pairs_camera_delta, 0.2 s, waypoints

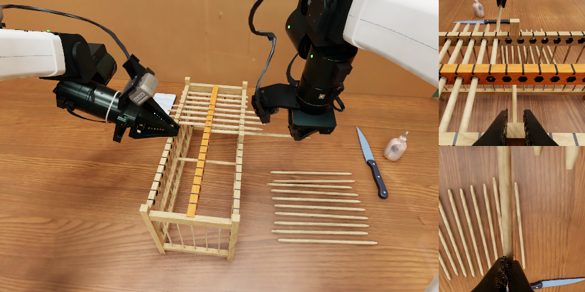R 155 -24 480, 3 56 83, 10 -83 55, 5. L -92 -33 472, 90 35 26, -11 75 -65, 12. Camera 523, 2 -66 -75

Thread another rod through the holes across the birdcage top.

R: position x=-3 y=+0 z=+3 rotation rx=-0.5 ry=-0.8 rz=+0.7 grip=-5 | L: position x=-1 y=+3 z=+5 rotation rx=-0.9 ry=-0.3 rz=+0.7 grip=-12
